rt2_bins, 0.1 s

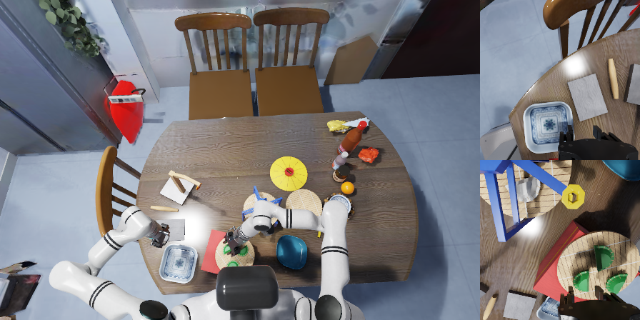R 224 48 142, -14 38 -91, -94 -33 0, 42. L 270 295 170, 0 0 -100, 94 -33 0, 42. Camera 71 -10 1302, 42 -1 -91, -5 -100 -2

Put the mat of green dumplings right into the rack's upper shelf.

0 128 128 129 128 128 128 87 128 128 128 128 128 128 88
